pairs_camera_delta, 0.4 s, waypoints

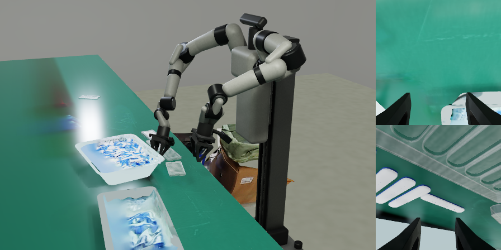R -137 139 1989, -23 95 -19, 91 15 -38, 29. L 36 117 1659, -25 93 26, 26 32 -91, 47. Camera 839, 0 -94 -34

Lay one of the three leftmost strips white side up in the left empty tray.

R: position x=+4 y=+10 z=+4 rotation rx=-0.4 ry=-0.1 rz=-0.6 grip=+1 | L: position x=+1 y=+0 z=-2 rotation rx=-0.1 ry=-0.3 rz=-0.1 grip=+1
